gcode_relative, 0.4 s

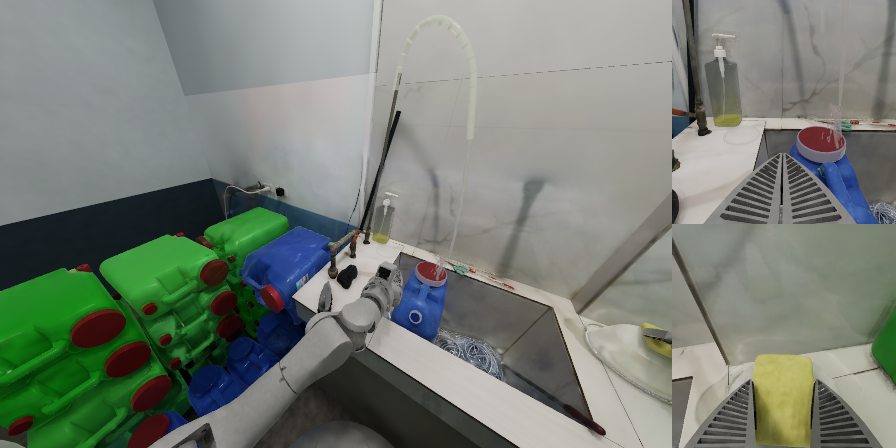R 325 -867 113, 51 -57 -65, -74 -67 0, 64. L 548 -194 143, 78 -54 -31, -57 -82 0, 0. Base. Camera 49 24 637, 87 0 -50, 0 -100 0

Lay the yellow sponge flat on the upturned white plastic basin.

T1 G91 G1 X0.6 Y-0.4 Z-10.4 A-0.1 B-0.2 C0.0 S49.5
